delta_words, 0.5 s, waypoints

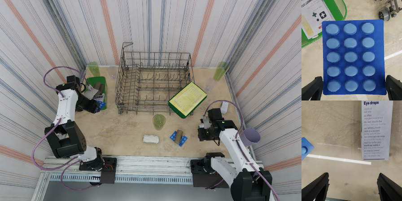R 303 877 313, -6 98 18, 100 5 8, 56. L -332 789 448, 16 97 18, 92 -8 -37, 72. Camera 952, 0 84 54, 100 0 0

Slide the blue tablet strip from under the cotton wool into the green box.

R right 24 down 9 away 24 tipnear 5 ccw 4 tipright 3 open 1 L left 19 up 7 away 74 tipnear 2 ccw 19 tipleft 4 close 5
